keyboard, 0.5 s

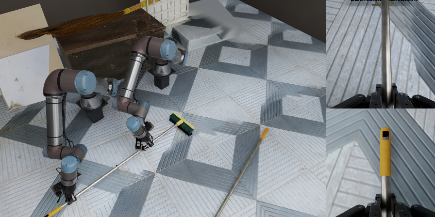R -524 1368 654, -20 96 -18, -66 0 75, 19. L -86 1347 1034, 27 93 24, 65 0 -76, 20. Camera 1405, 0 70 71, 100 0 0

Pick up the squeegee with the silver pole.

R> d1 r42 z35 L> a1 r38 s1 x19
